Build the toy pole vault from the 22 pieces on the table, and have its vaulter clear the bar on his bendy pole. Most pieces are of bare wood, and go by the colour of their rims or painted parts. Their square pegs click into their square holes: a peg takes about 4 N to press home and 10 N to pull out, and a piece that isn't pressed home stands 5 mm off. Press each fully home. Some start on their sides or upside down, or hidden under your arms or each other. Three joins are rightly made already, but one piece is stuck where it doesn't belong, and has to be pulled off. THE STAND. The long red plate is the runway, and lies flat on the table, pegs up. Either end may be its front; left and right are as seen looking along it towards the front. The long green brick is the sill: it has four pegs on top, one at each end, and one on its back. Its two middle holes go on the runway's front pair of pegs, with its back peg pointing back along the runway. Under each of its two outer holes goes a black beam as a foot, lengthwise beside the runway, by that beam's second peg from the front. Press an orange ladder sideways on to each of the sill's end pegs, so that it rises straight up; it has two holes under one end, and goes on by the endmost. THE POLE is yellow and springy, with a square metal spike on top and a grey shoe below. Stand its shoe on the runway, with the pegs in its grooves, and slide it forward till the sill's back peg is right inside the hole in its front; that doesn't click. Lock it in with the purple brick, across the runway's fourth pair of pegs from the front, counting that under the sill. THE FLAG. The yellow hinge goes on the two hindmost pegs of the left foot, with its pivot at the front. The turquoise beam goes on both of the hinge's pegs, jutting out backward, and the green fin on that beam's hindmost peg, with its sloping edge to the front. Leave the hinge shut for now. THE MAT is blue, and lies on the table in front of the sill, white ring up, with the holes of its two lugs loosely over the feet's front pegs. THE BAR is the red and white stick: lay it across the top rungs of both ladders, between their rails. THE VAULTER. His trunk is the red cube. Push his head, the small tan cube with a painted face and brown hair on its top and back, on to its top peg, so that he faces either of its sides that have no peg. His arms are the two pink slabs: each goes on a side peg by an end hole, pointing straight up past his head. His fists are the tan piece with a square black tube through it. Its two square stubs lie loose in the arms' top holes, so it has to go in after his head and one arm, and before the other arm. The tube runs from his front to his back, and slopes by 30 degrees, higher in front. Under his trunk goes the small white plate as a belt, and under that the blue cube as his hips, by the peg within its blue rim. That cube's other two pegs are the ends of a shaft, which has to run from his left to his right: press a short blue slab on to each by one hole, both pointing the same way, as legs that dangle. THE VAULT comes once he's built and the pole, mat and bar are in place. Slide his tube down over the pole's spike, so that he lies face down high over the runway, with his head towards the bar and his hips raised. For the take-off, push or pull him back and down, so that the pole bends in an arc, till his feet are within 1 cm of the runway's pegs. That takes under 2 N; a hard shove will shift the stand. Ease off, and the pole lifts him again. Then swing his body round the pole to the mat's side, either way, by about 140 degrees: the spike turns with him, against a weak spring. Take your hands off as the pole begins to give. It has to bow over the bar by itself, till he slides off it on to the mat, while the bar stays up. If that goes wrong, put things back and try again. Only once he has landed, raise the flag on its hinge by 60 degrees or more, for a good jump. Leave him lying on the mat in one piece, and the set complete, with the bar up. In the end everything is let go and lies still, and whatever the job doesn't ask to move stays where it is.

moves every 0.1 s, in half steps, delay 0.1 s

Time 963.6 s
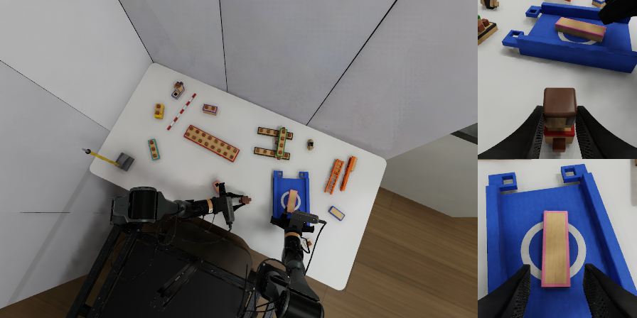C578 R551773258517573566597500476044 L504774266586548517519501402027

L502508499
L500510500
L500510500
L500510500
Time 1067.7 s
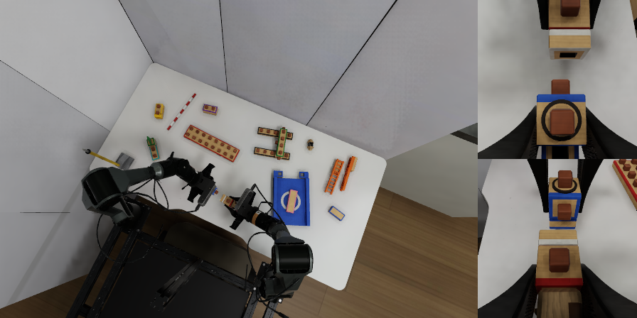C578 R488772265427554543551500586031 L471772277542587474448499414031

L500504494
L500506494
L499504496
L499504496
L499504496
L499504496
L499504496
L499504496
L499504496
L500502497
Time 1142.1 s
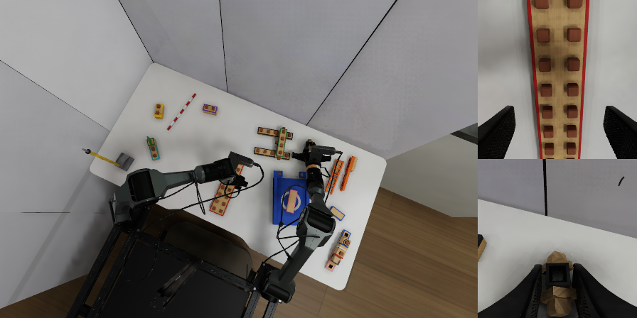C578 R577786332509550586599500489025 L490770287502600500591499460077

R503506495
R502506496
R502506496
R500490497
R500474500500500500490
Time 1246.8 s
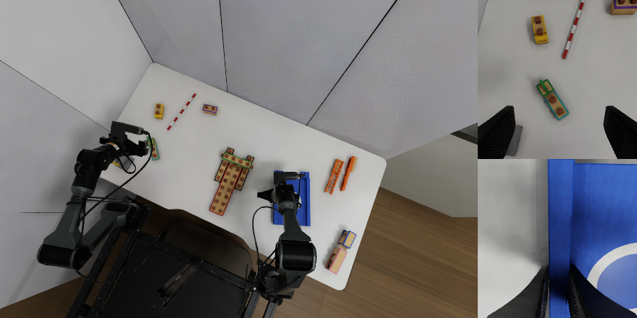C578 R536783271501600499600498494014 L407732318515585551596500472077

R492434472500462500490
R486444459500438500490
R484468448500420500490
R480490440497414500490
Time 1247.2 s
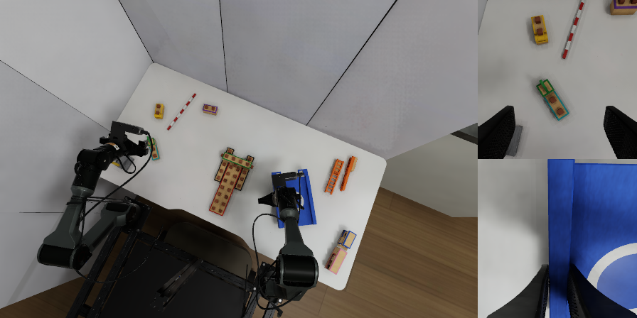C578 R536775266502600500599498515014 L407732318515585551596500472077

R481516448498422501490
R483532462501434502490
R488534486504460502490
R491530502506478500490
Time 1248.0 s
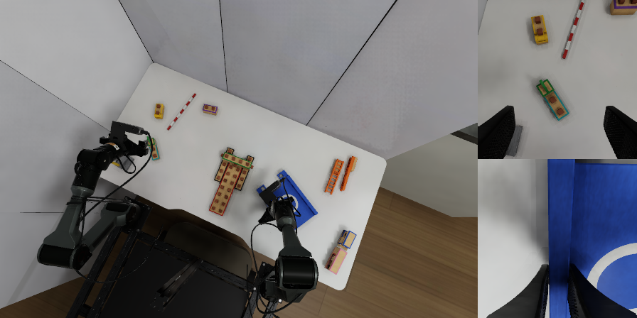C578 R535784256502600499582499557014 L407732318515585551596500472077

R496502501
R496502501
R496502501
R496502501
R497502500
R496502501
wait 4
R500500503
R501496507
R501496507500498500515
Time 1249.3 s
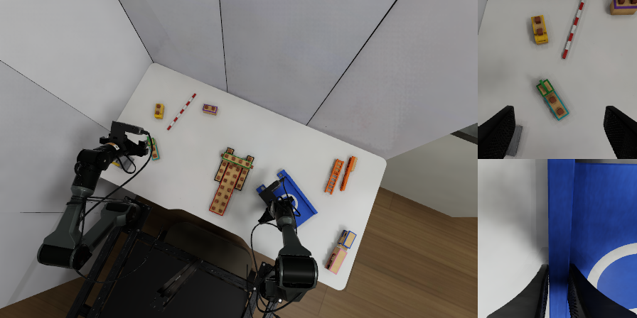C578 R535784256502600500582499558014 L407732318515585551596500472077

R500498506500498500515
R501498504500500500511
R501498504
R501496504
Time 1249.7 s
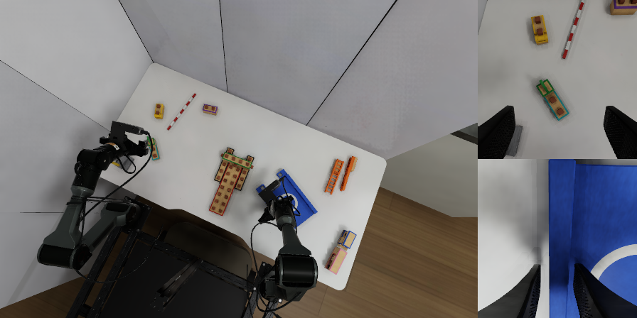C578 R535784257502600499581499558027 L407732318515585551596500472077

R500498503
R501498502
R503496503
R501498502
R501498502
R501498502
R501496502
R501498502
R500498503
hold
R501496502
R501498502
hold
R500496503
hold
hold
hold
R501498502
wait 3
R500478500 L526496512494496490500
R499456498 L551490522486490481500
R506426498503504500500 L591484535477484470500
R509404498506508500500 L619484540467480462500
R531388497514530501500 L637492533462478462500
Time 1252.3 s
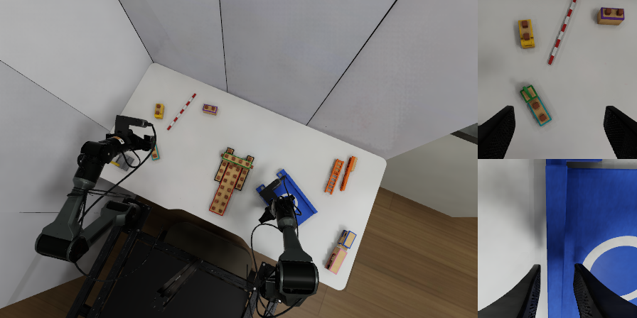C578 R535778257502600500582498558027 L416730323521586546597488477077

R553376494523550502500 L644496524457478463500
R573380487532570504500 L648504512455478470500
R581386481535578504500 L649508504455478473500
R583398474538582504500 L648516491455478478491
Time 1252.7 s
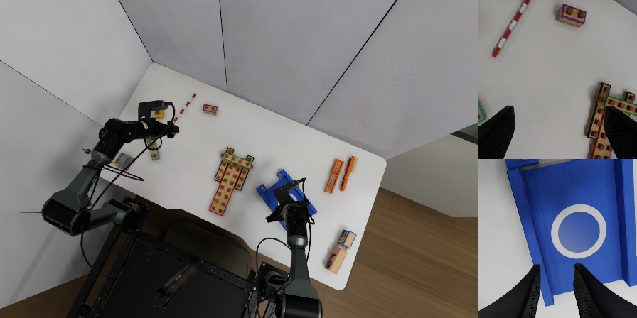C578 R544759257503599513594492533027 L440729328534589529594466494077

R582406466538582504500 L646520483455478481491
R578412459541582504500 L644526471453480485489
R575420452542580503500 L642528462454482489493
R568424444542580503500 L637534451455482494490
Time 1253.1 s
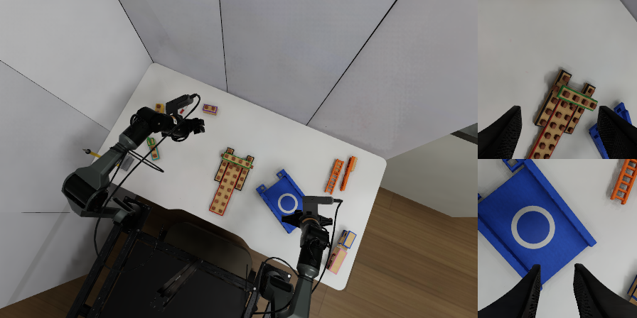C578 R557743253513594531599491486027 L464733326541590512589458514064

R567424443544580502500 L633536443455482497493
R544448462533554501500 L627540433456484501490
R521472482520528499500 L622544427457484502493
R506490495509510498500 L617548418460484506490
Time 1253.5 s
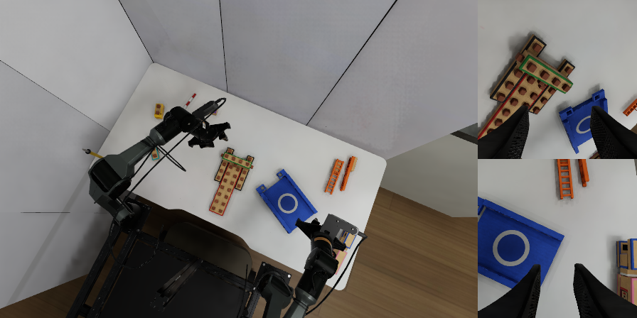C578 R567733246526587541586499449027 L486739318542590495586461532052

R502494499506504498500 L612550412460486508493
R502494499506504498500 L603554406461486510493
R502494499 L598556400462488511500
R502494499 L589560395465488514500
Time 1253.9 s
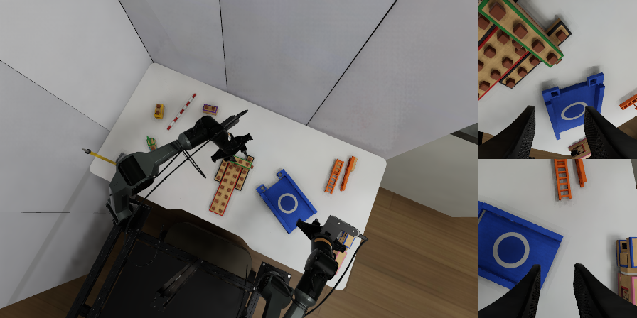C578 R567733246526587542585499448027 L505748305540589480584472546041

R503494500 L582562390466488516500
R503494500 L574568386467490517500
R501494502 L568572386470490518500
R502496499 L554574401478492514500
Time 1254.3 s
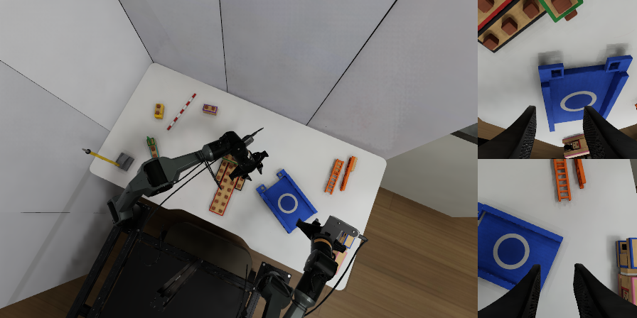C578 R567733246527586543585500447027 L519759288535588468582487556040

R502496499 L543572418484494512500
R502496499 L526546451490498506500
R502496499 L517520477
R502496499 L509502492
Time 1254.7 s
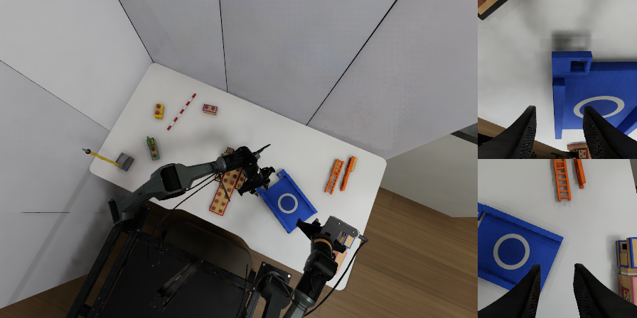C578 R567733246527586543585500447027 L524770276530587461582498558040

L507496496
L506498495
L506498495
L505498496
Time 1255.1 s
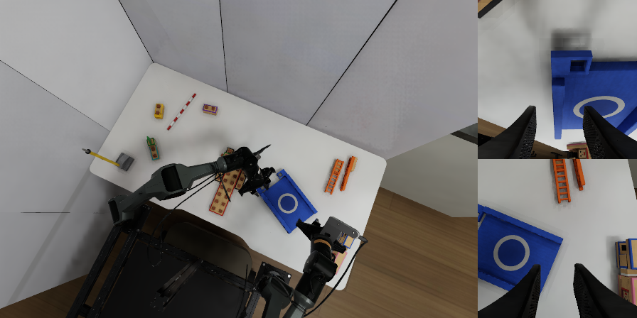C578 R567732246528586544585500447027 L525770276530587461581498558040

L505498496
L505498496
L505498496
L505498496
L505498496
L505500496
L502502496
L500502494
L499502496
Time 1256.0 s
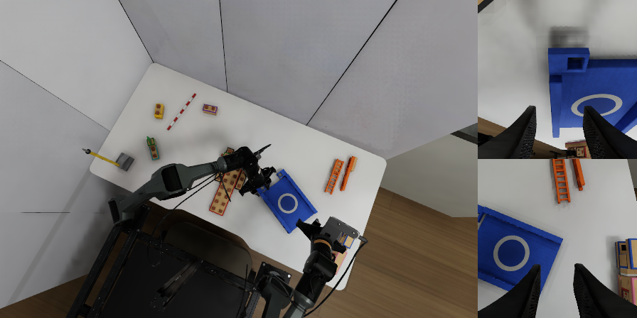C578 R567732246528586544585500447027 L525770276531587461581498558040

L499502496
L499504496
L499502496
L499502496
L499502496
L499502496
L499502496
L499502496
L500502497
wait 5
L506520489
L510538481500498500500
L510538481
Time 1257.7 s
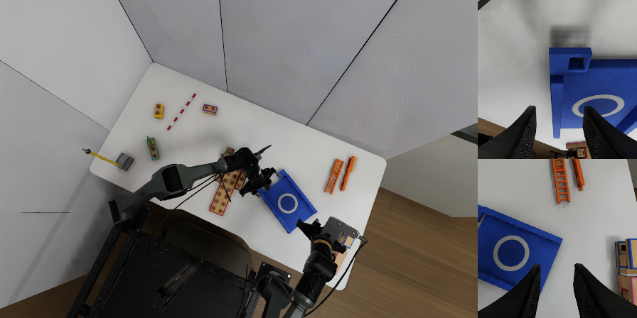C578 R567732246528586544585500447027 L526771275531587460581498558040

L508540482
L504538486
L504534489
L502530490
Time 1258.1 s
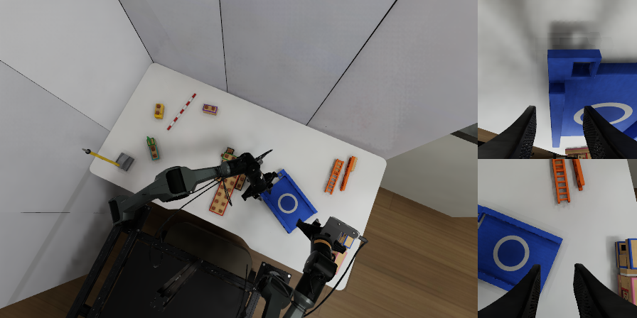C578 R567732246528586544585500447027 L528777272531586461581497559040

L501522492
L500518494
L502518493
L502520493
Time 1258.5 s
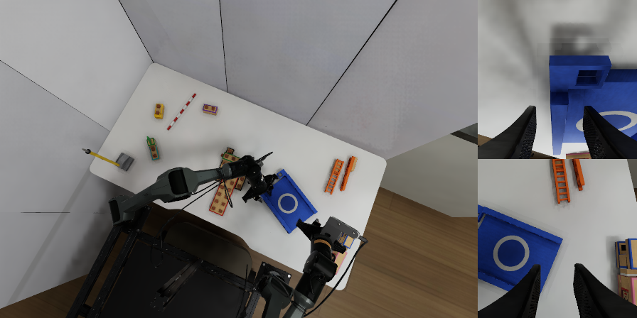C578 R567732246528586544585500447027 L529780271531586461581498559040

L503520492
L503516495
L503510497
L503506500
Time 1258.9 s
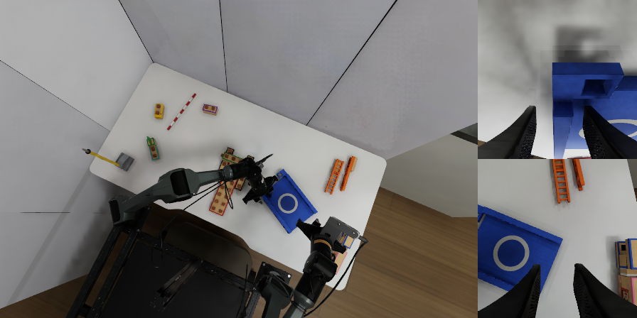C578 R567732246528586544585500447027 L529782269530587460581499559040

L501502502502500499460
L501502502502500499460
L501502502500500500476
L498502501500500500487
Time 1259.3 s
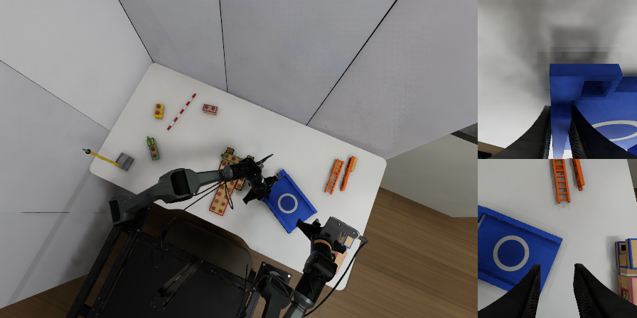C578 R567732246528586544585500447027 L529783269531587461581498559014

L498502501500500500487
L498502501500500500487
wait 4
L500486500
L500468500
L498444501502500499490
L501422504502502496490
L495386512512514487490
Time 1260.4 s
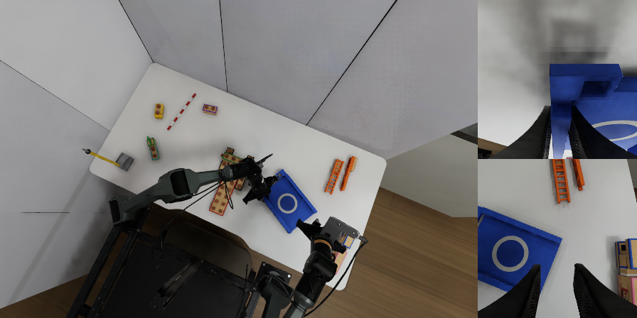C578 R567732246528586544585500447027 L529781269530587460580500560014

L489360520521524479490
L472354532535542473490
L457362539543558471490
L448390544549568474490
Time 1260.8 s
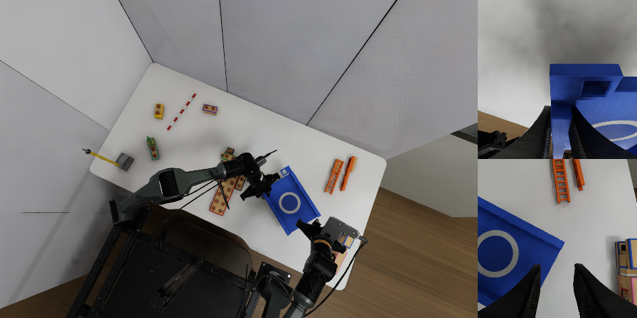C578 R567732246528586544585500447027 L527761271534587465587485546014

L445412547551570477490
L448430550551572480490
L452440552551572480490
L457446551551574483490
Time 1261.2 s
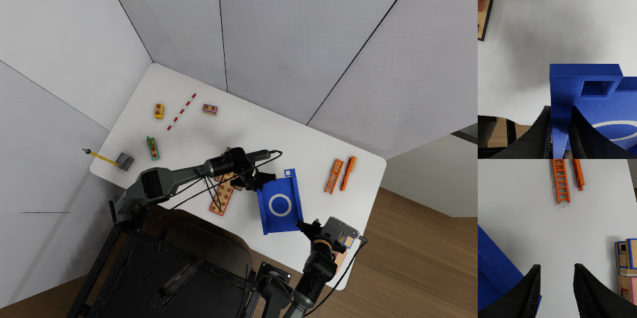C578 R567732246528586544585500447027 L519747276533591474594466503014

L459452551551574485490
L462456551551574488490
L463460553551574488490
L468466554550574491490
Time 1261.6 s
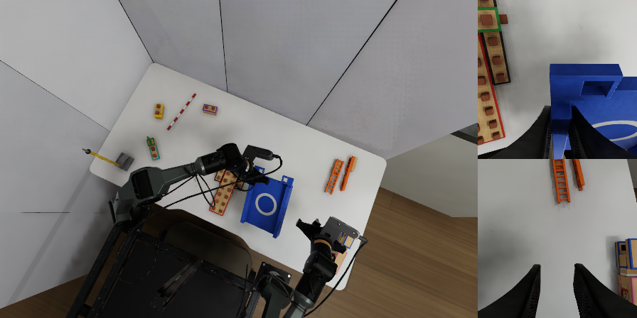C578 R567732246528586544585500447027 L513742282532593484582464455014

L470468557550574494490
L476472558550574497490
L477472556551574498490
L481474558551576501490
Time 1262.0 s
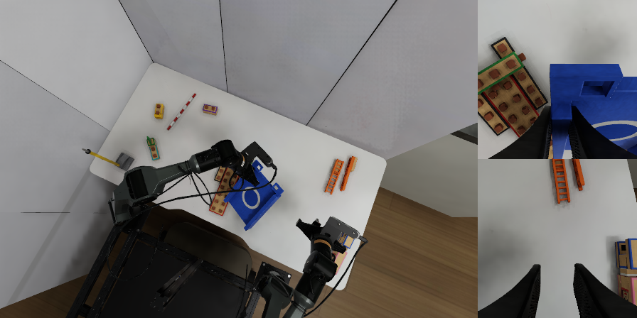C578 R567732246528586544585500447027 L508740290530595494553478418014

L486474560549576502490
L490476564549574505490
L494478566549574505490
L498484565549574508490
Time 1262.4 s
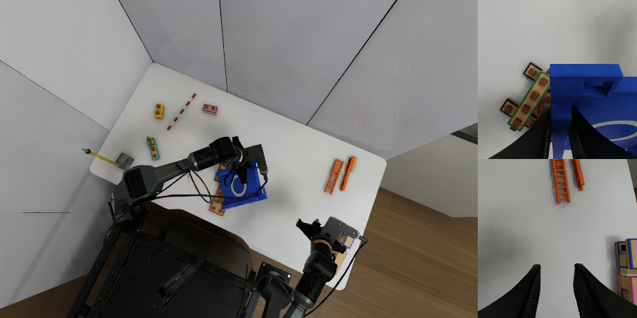C578 R567732246528586544585500447027 L506738298529596505513501401014

L501492565547574512490
L506498566547574515490
L509500569548574516490
L512502569548574519490
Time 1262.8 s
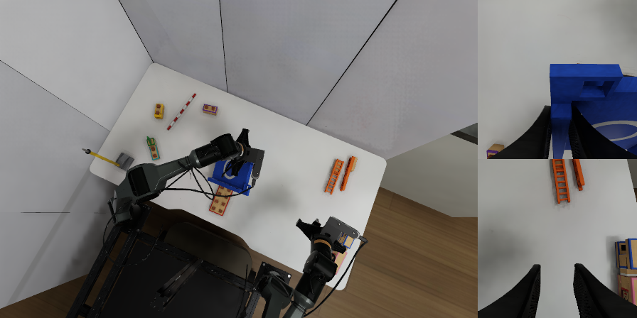C578 R567732246528586544585500447027 L505739307526595515469523408014

L516504571548574519490
L519510571548574522490
L520514570546574523490
L523520567545572527490
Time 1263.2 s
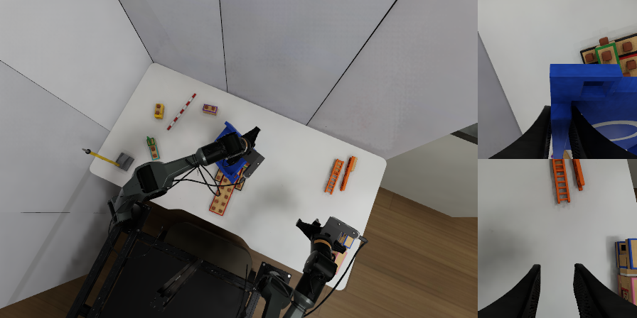C578 R567732246528586544585500447027 L508743317524594525431535436014

L525526566545572530490
L528534560543572532490
L530542556544572533490
L532556549543572534490
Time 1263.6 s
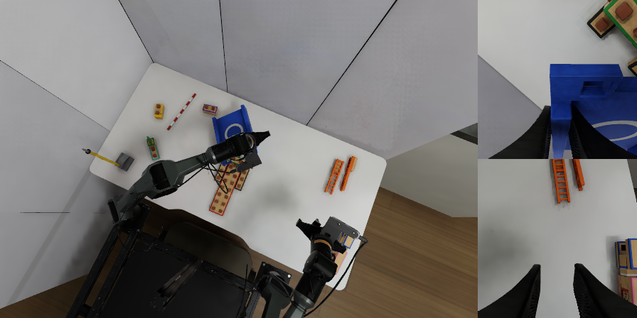C578 R567732246528586544585500447027 L512751326520592535407529477014

L535566541541572536490
L537576516536568535490
L539582496532566534490
L530564482522548523490
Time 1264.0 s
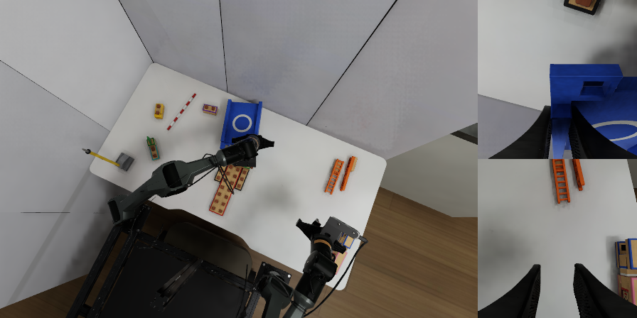C578 R567732246528586544585500447027 L516766331517589543402510519014

L519548479516534515490
L508530482509518508490
L505520488508508503490
L505506496508504501490
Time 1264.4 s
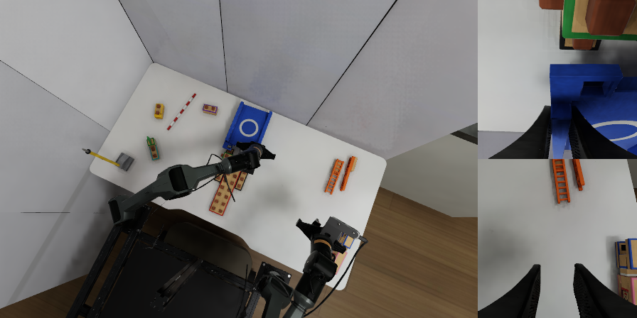C578 R567732246528586544585500447027 L519776326517588544407500536014

L504496502507502499490
L502492506506502500490
L502488509
L502488509
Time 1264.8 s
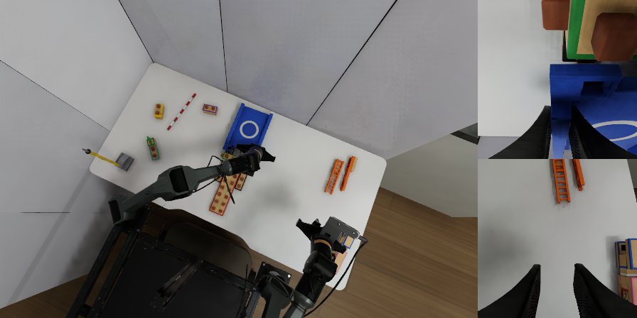C578 R567732246528586544585500447027 L519777325517588545407499537014

L502486509
L502484509
L502484509
L502486509
L504486507
L504486507
L504486507
L501486507
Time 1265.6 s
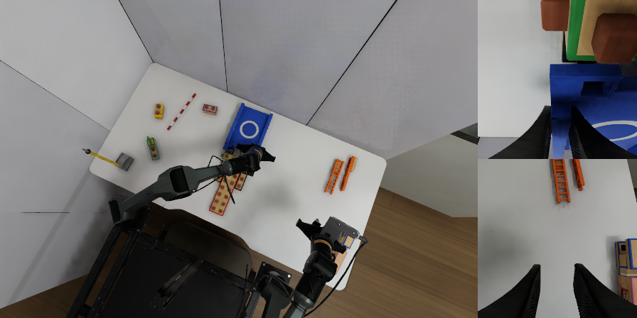C578 R567732246528586544585500447027 L519778325517588545407499537014

L501488507
L501488507
L501488507
L501488507
L501488507
L501490504
L503490503
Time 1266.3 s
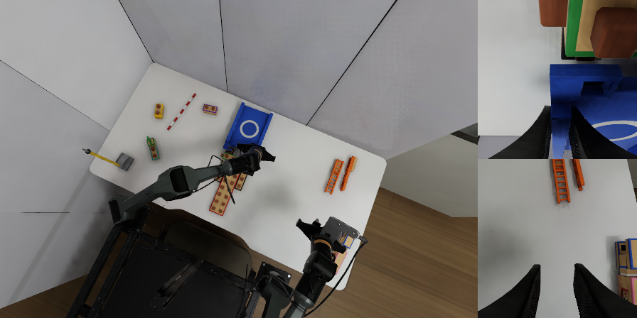C578 R567732246528586544585500447027 L520777326517587546407498537014

L501492502
L501492502
L503494500
L501494502
L501494502
L501494502
L501494502
L500500497
L500506494
L500508494
L499510490
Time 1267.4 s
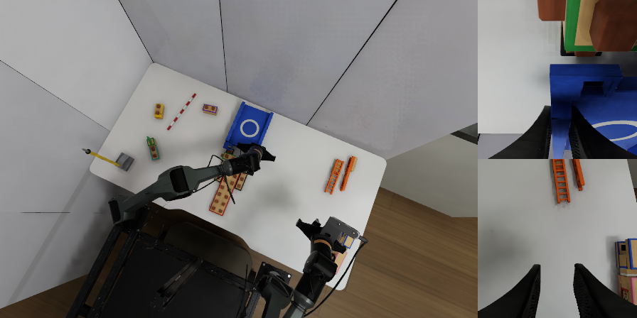C578 R567732246528586544585500447027 L520777326517587547407498537014

L500510487
L501512486
L501512486
L502506490
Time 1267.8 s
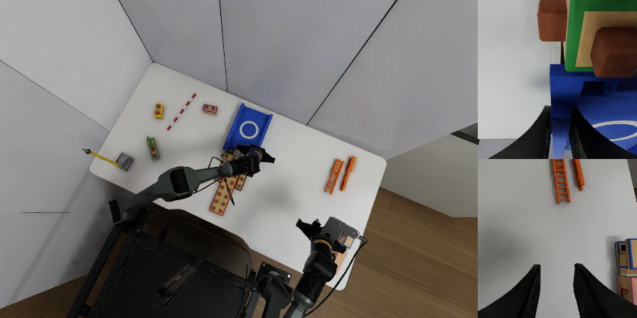C578 R567732246528586544585500447027 L519779325516587547407497537014

L500502494
hold
hold
L502498496
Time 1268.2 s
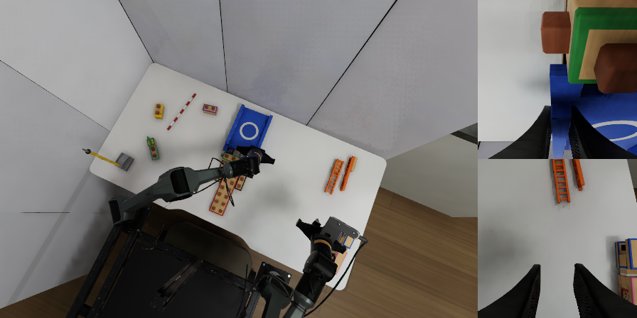C578 R567732246528586544585500447027 L519780324516587547407497537014

L502498496
L502498499
L502496499
L502496499
hold
L502496499
L502496499
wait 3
L500498497499500498490
hold
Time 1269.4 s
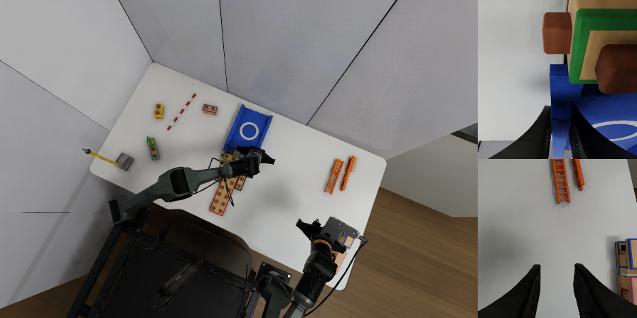C578 R567732246528586544585500447027 L519779324517587547407498537014

L502500496
L502500496
L502500496
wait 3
L502502499
hold
L500502497
L502504496
L502508496
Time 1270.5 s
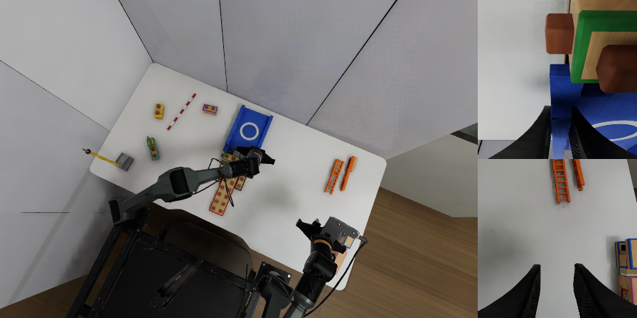C578 R567732246528586544585500447027 L519779324517587547407498537014

L500510497
L502512499
L500514500
L500514500
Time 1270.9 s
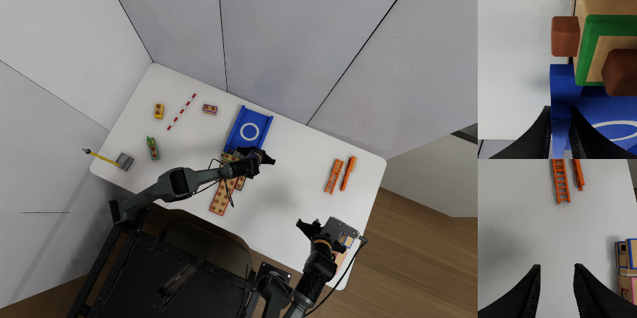C578 R567732246528586544585500447027 L520779323518587547407499537014

L500518500
L497520500
L497522500
L497520500
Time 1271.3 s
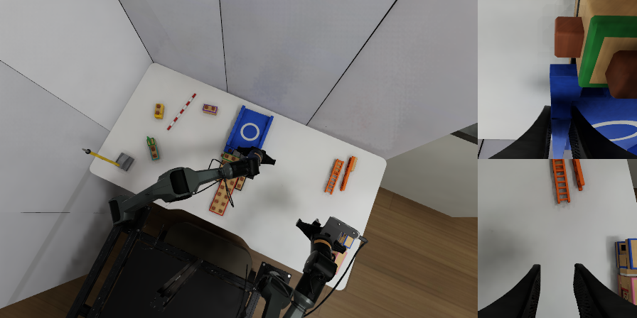C578 R567732246528586544585500447027 L520780323518587547407500537014

L497518500
L497518500
L497518500
L497518500
L497518500
L497516500
L499512498
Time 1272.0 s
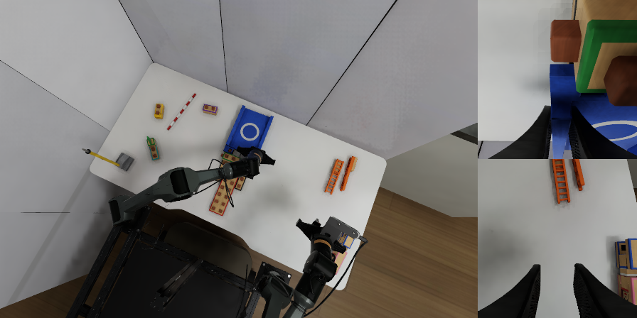C578 R567732246528586544585500447027 L520780323518586547407499537014

L499512498
L499512498
L499512498
L499512498
L499512498
L499512498
L499510498
L499510498
L499512498
L499514498
L499516498
L496518498
L497518497
L499516498
L497518500
L497518497
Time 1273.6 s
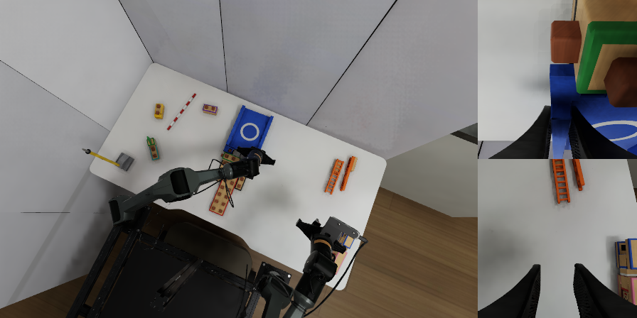C578 R567732246528586544585500447027 L520780323518586547407499538014

L497518497
L497518497
L497518500
L497518500
L496514498
L496510498
L496510498
L496510498
L495510497
L495512497
L495514497
L495516497
L495516497
L495518497
L495518497
L495518497
L495518497
L495518497
L495518497
L495518497
L495518497
L495518497
L497504500497500500490
L500492500
L500496500
L498500501
L498496501
L497494500
L497494500
L497494500
L497494500
L497494500
L497494500
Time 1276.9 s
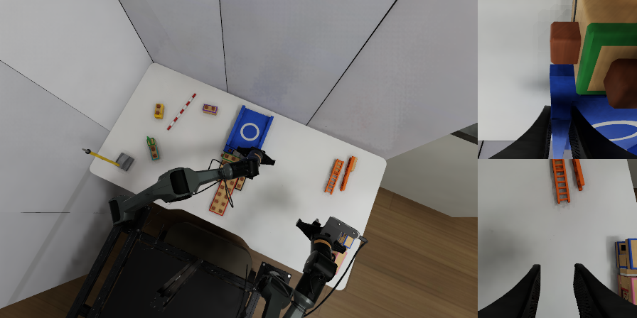C578 R567732246528586544585500447027 L520780323518586547407499538014

L498494501
L498494501
L500492503
L500490503
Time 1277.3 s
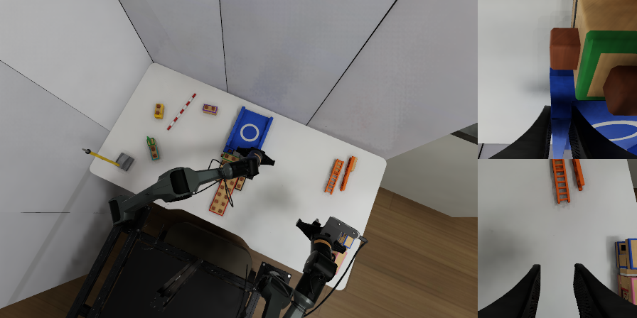C578 R567732246528586544585500447027 L520781323518587546407499538014

L498490504
L498490504
L498490504
L498488504
L498488504
L498488504
L498488504
L500488503
L500490503
L498490504
L500490503
L500490503
L500490503
L500490503
L498490504
L500490503
L500484503
L498476501
L500482503504500499490
L501486502506500498490
L500482503
L503476503
L503476503
